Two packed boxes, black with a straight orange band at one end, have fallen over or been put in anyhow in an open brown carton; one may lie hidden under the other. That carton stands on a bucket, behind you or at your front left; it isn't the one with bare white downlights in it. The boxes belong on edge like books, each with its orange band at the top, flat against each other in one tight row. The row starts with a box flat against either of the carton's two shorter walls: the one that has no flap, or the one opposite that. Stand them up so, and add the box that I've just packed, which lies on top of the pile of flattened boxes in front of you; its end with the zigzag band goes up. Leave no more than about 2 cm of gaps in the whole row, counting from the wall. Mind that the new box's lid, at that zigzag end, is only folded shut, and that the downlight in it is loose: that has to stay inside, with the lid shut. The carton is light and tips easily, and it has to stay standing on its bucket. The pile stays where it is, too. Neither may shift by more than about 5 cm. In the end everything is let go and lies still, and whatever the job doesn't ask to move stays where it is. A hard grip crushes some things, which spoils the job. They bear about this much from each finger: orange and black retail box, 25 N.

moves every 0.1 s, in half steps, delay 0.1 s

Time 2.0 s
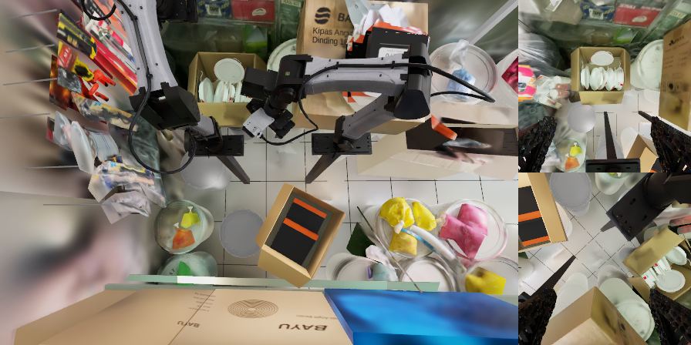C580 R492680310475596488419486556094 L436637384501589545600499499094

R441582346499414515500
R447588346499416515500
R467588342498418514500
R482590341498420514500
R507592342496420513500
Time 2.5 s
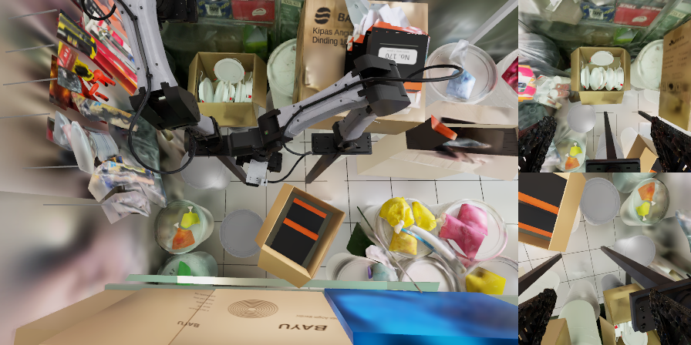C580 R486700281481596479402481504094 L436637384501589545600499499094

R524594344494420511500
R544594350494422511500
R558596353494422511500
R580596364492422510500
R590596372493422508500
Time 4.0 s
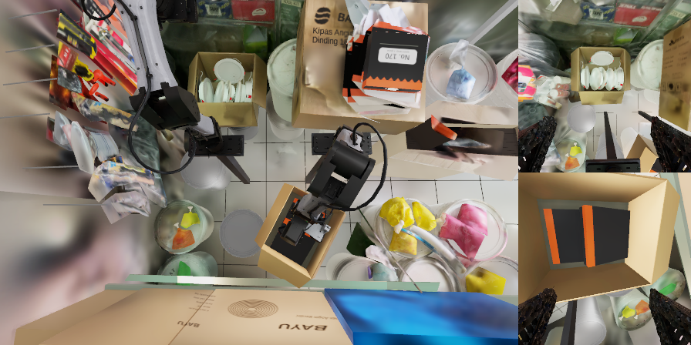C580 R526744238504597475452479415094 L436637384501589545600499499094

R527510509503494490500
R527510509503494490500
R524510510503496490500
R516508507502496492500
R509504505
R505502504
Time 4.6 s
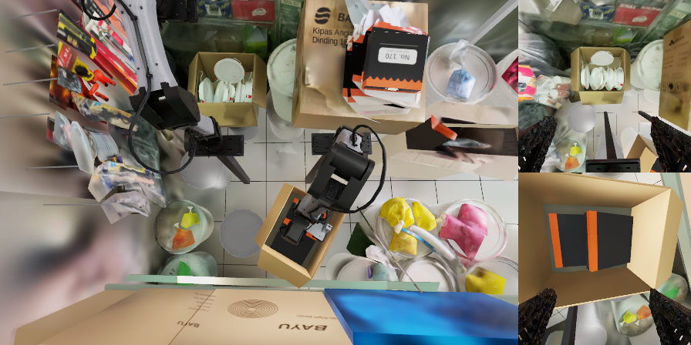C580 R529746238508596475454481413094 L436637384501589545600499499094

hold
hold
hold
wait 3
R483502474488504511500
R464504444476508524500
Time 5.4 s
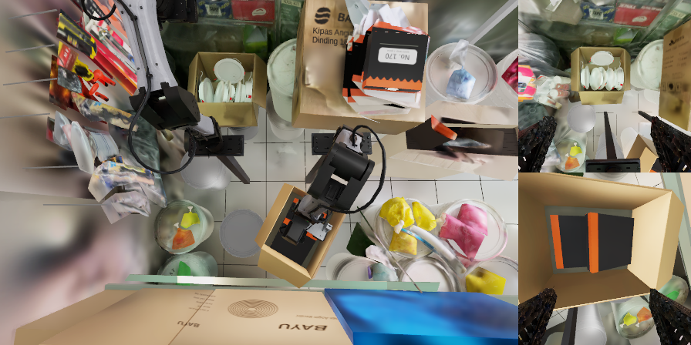C580 R529746238509596475454482413094 L436637384501589545600499499094

R457518419461512536500
R449528399451518547500
R461554407454520550500
R469570414454522550500
R480584439465520543500
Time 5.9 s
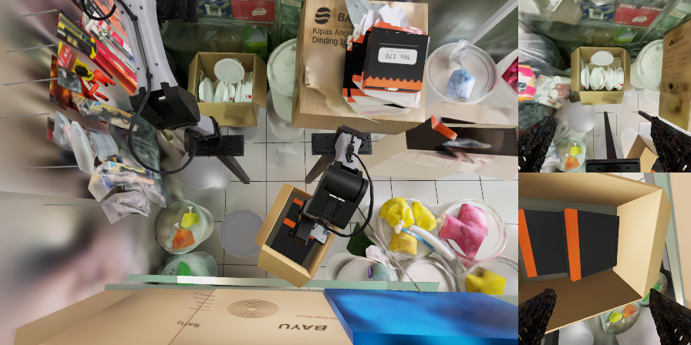C580 R530761230493592462459462417094 L436637384501589545600499499094

R485590455474518536500
R479580460479516527500
R477574461481514521500
R478568472484514516500
R481568481487512513500
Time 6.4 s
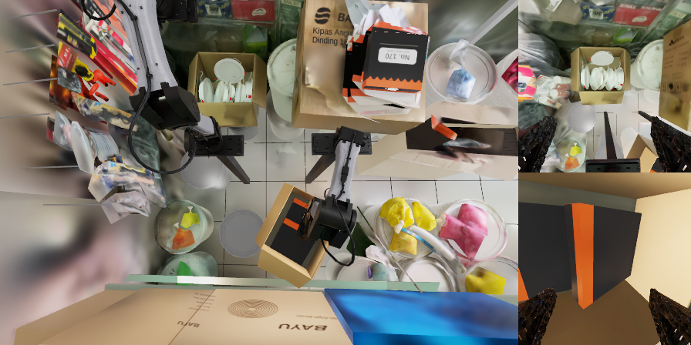C580 R535788234485592463461460417094 L436637384501589545600499499094

R482558486488510511500
R480550483488510511500
R478530478488510511500
R477516474488510511500
R476498469488510511500
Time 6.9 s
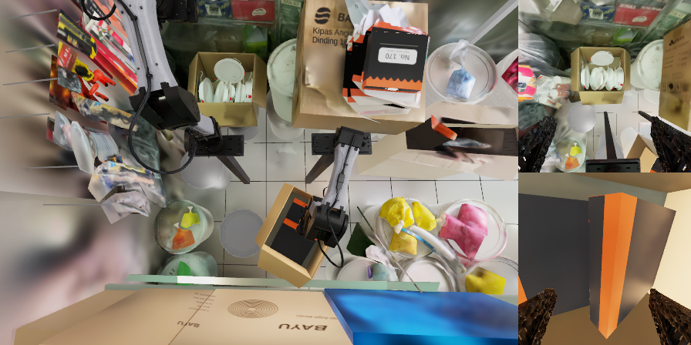C580 R536799237485593465461462416094 L436637384501589545600499499094

R477490467486510510500
R476488469486510510500
R476488471488510511500
R476488471488510511500
R476488471488510511500
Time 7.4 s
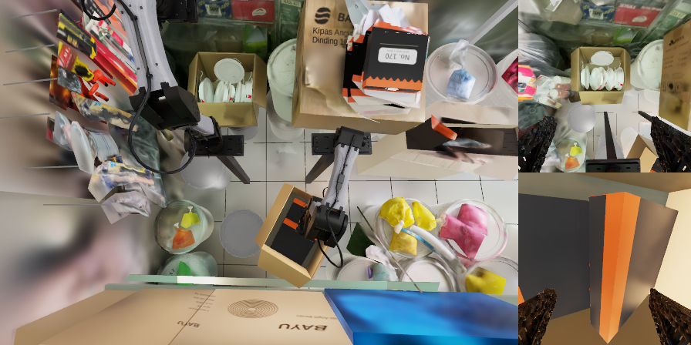C580 R535799236484592464460461417094 L436637384501589545600499499094

R481488475489508509500
R486492485492506506500
R494496494
R497498497
hold
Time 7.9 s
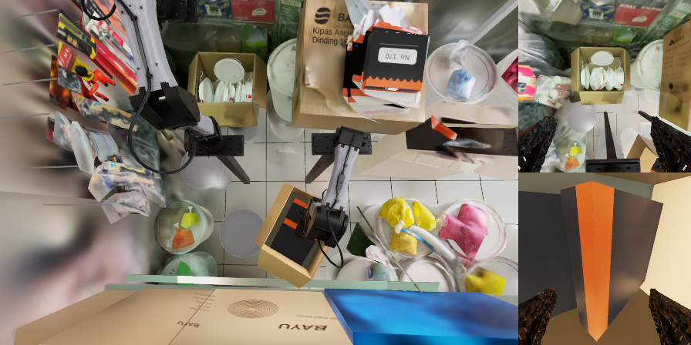C580 R533798233479589461459455421094 L436637384501589545600499499094

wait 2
R500504500
R499508497
R496520494
R494528492
R492536491504498499500
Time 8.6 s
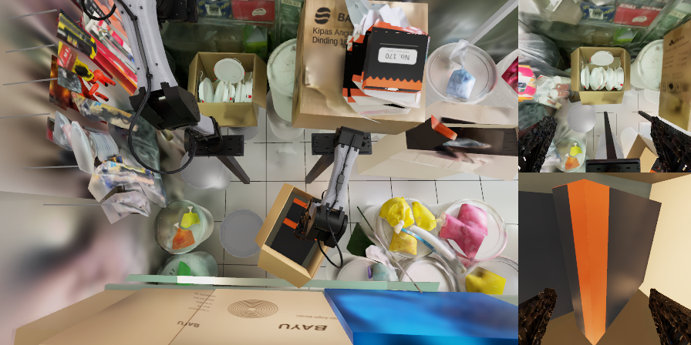C580 R532800231478589459459454421094 L436637384501589545600499499094

R491538495507498498500
R490534497509498499500
R491530501511498497500
R490514499509498497500
R488498492507498498500
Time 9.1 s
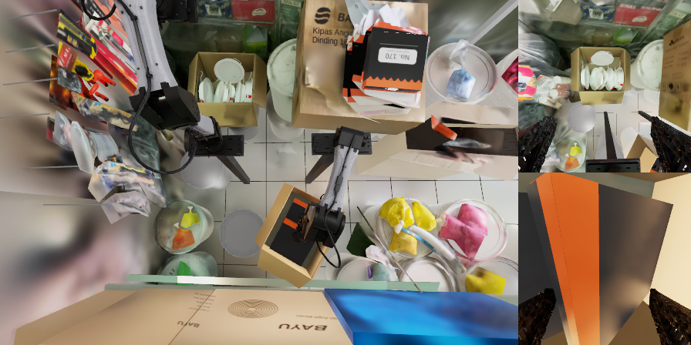C580 R531805226478588459459453422094 L436637384501589545600499499094

R488480492507498498500
R483464486506498500500
R477444474
R472426464
R469420458499498502500
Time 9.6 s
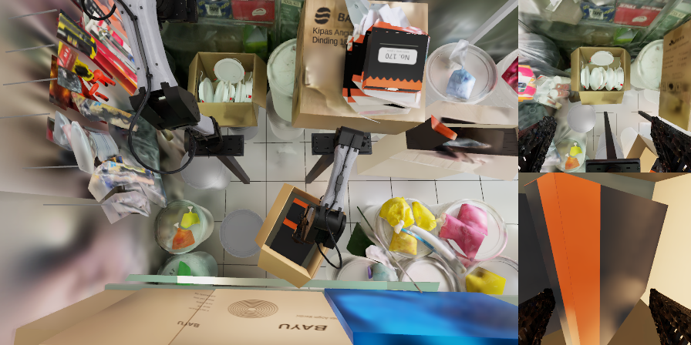C580 R531802226479590462458457420094 L436637384501589545600499499094

R467416453
R461414445492496504500
R458410436490496505500
R453410426487496506500
R448408414483496507500
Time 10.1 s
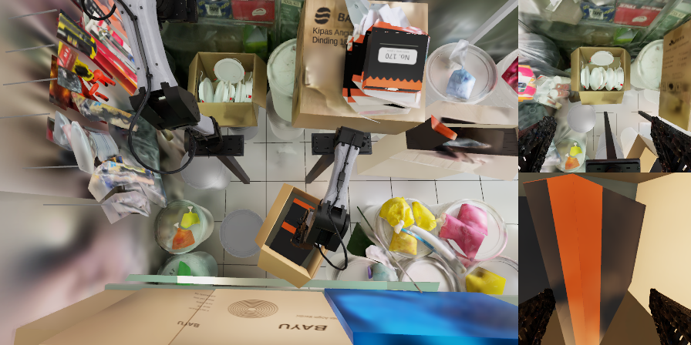C580 R528793223480591465458459419094 L436637384501589545600499499094

R443410404478498510500
R440410394475498511500
R442418393475496511500
R446424402480496510500
R451434417485496508500
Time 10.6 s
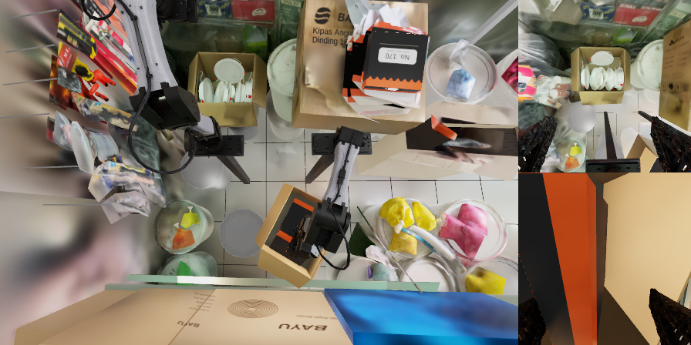C580 R522785210476587457460451423094 L436637384501589545600499499094

R454444428487498506500
R462444443490498505500
R470444457490498505500
R490448499500498500492
R507452530505498497492
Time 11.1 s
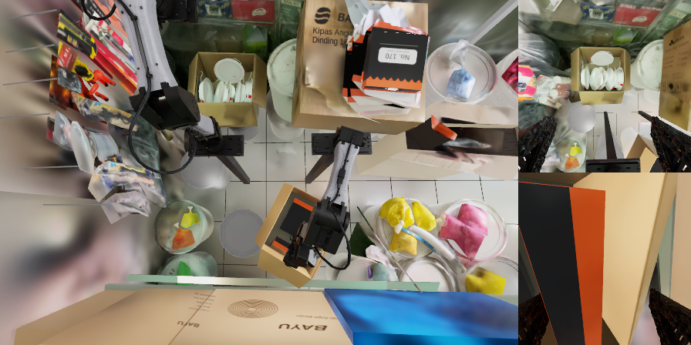C580 R519781204475585454461447425089 L436637384501589545600499499094

R531468579523498488483
R548486610535498482487
R560504631551498472476
R569514644559500467482
R578518649567500461474
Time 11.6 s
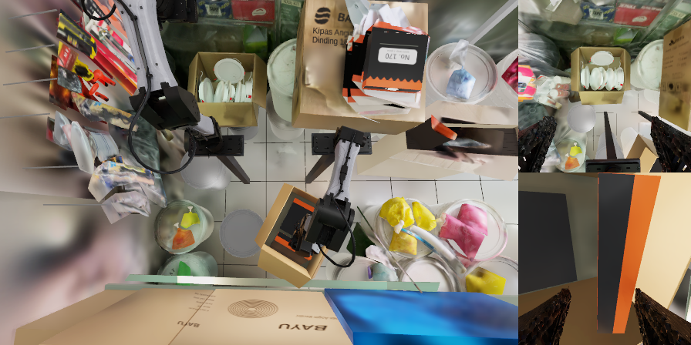C580 R526782225482595474457468416057 L436637384501589545600499499094

R586520656573500456482
R592522658579500452474
R595524659584502448483
R592538650584502448478
R594546659587502446486
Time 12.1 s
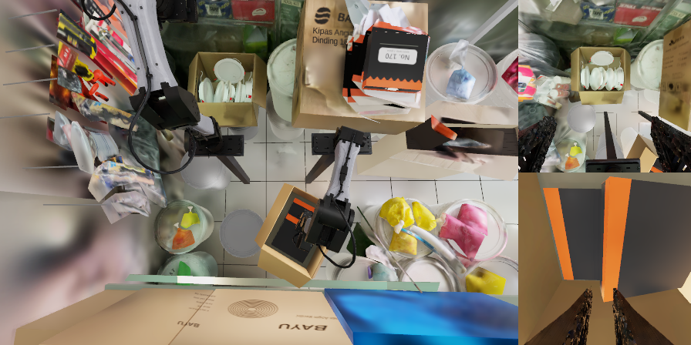C580 R537789245501599512454511412016 L436637384501589545600499499094

R584550643576502453490
R573550618564502458500
R557544584547502467495
R545540561535502471500
R536524543524502476500
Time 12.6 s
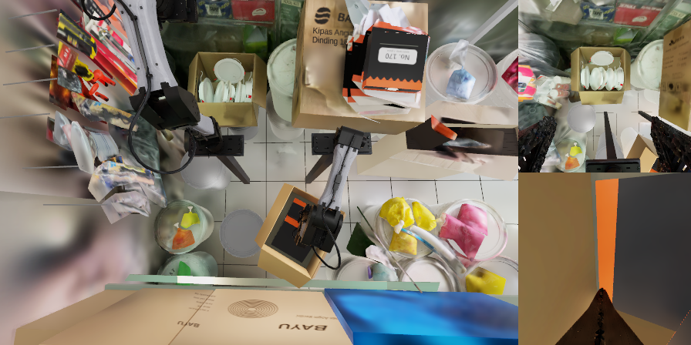C580 R544806258516591537456540420000 L436637384501589545600499499094

R531514533519500481500
R529496533516500482500
R530486537516500482500
R531480540518500483500
R531480542518500483500
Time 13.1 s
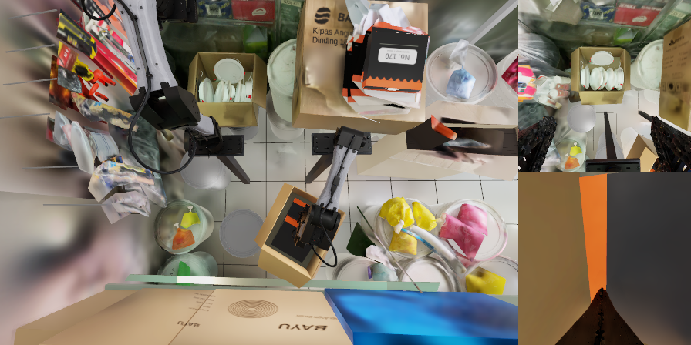C580 R544810257517591537457541420000 L436637384501589545600499499094

R531480542518500483500
R531480542518500483500
R527480538518500485500
R522482535515498486500
R517486526511498491500
R508490520508498494500
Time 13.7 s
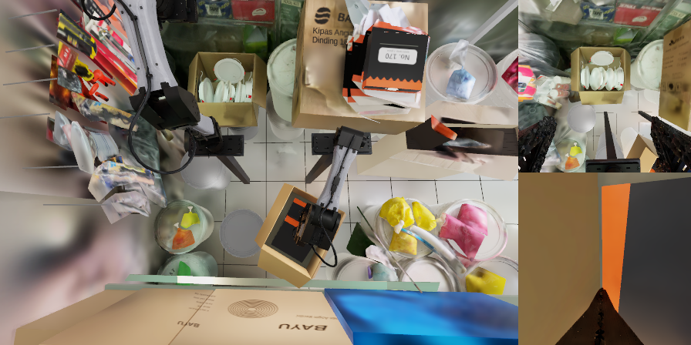C580 R547808260522588542459547422000 L436637384501589545600499499094

R505494512505500497500
R501496509
R499498504
hold
hold
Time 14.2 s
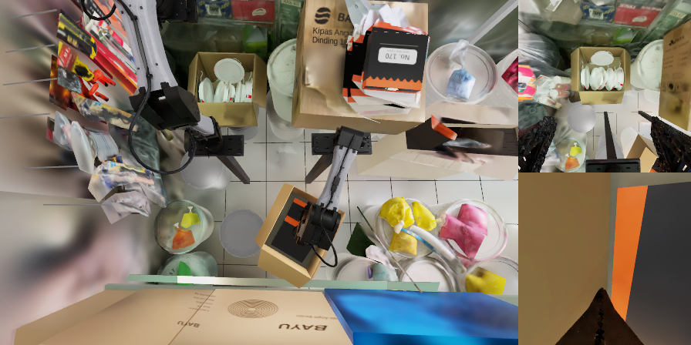C580 R548807262523587544460550423002 L436637384501589545600499499094

R486504472482500509514
R475508441463500515507
R461486407443502528513
R444458362423502536507
R432426328408502544523
R425412316402504550517
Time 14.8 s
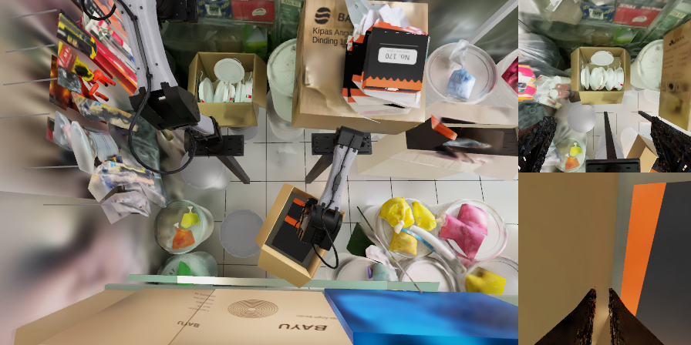C580 R548803261517594528458533415024 L436637384501589545600499499094

R427416331406506549526
R428422346412506549518
R428430353416508546526
R426428352416508546517
R428438353421508544523
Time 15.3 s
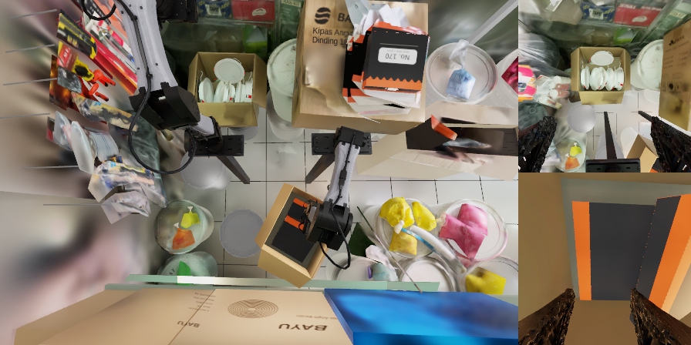C580 R542794249498599489457489411070 L436637384501589545600499499094

R429446355423508542515
R437464370436508536518
R446484400448508531511
R460502441466508520509
R468504456476508515500
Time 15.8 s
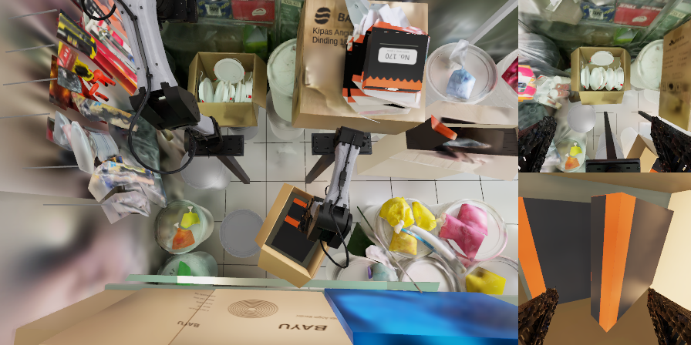C580 R537795241487595471459468415092 L436637384501589545600499499094

R468490450476508515500
R466480443476508515500
R468476443476508515500
R468476443477508513500
R470476444477508513500
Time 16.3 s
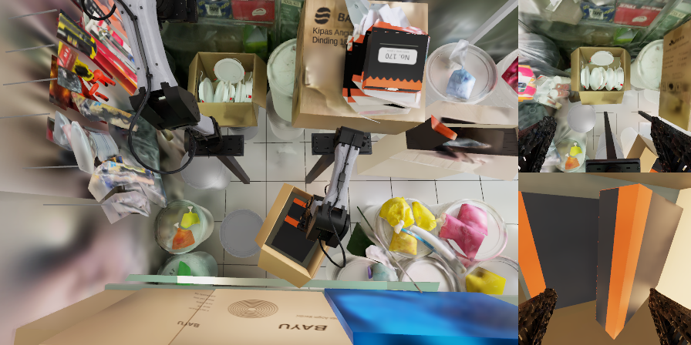C580 R537796241486595471459468415094 L436637384501589545600499499094

R469476446477508513500
R472476449479506512500
R479480460482506509500
R485484468485504506500
R491488476489502503500
